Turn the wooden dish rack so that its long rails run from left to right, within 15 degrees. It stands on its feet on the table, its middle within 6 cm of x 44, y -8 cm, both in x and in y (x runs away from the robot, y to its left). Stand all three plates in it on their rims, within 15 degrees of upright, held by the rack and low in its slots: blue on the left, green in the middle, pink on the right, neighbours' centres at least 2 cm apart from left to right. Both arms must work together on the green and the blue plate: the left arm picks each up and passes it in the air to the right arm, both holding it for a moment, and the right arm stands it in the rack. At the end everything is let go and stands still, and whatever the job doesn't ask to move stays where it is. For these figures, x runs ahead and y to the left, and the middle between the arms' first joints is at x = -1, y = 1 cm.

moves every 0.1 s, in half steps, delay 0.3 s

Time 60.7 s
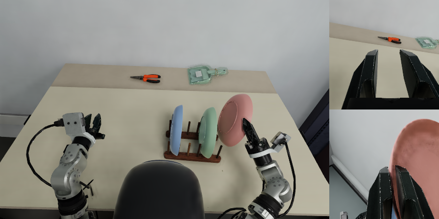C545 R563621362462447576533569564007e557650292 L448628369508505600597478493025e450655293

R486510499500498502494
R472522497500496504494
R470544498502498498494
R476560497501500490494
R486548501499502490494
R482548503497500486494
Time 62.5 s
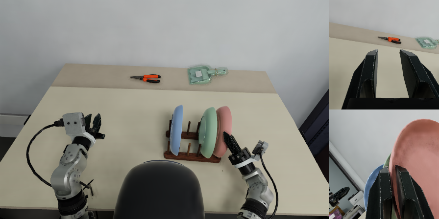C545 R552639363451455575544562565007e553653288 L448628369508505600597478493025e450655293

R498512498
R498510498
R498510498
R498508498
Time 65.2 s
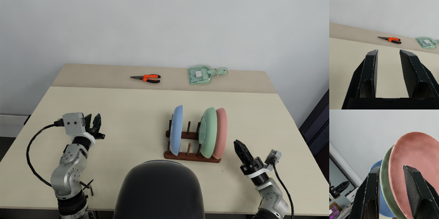C545 R561639354450459577547561563026e558654282 L448628369508505600597478493025e450655293

R504494496
R504500498
R504500498
R504500498
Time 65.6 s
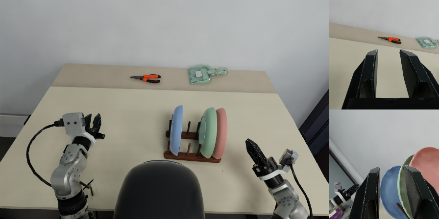C545 R564630348450458575546561565026e561653279 L448628369508505600597478493025e450655293

hold
hold
hold
hold
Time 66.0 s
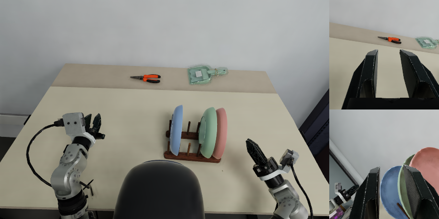C545 R564630348450458576546561565026e562653279 L448628369508505600597478493025e450655293

hold
hold
hold
hold
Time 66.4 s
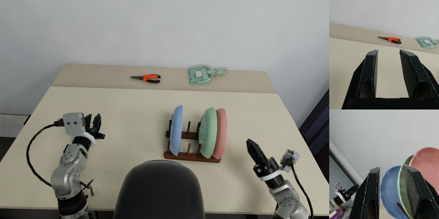C545 R565630348450458576546561564026e562653279 L448628369508505600597478493025e450655293

hold
hold
hold
hold
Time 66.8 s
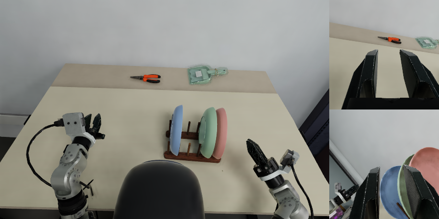C545 R565630348450458576546561564026e562653279 L448628369508505600597478493025e450655293

hold
hold
hold
hold
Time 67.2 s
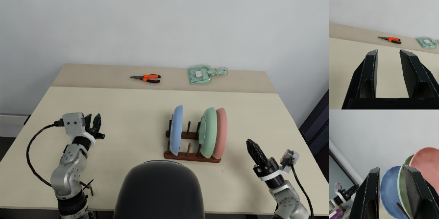C545 R565630348450458576546561564026e562653279 L448628369508505600597478493025e450655293

done
